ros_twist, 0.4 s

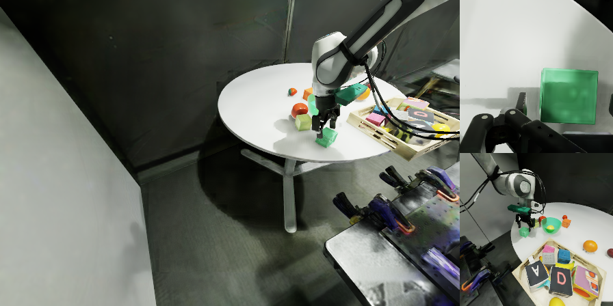R 508 -31 46, -30 -7 -95, -23 97 0, 88. Camera 130 531 549, 66 -24 -71, -42 -90 -8

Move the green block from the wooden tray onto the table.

twist: {linear: {x: 0.017, y: 0.004, z: 0.098}, angular: {x: 0.00, y: 0.00, z: 0.00}}
gripper: {position: 0.088}
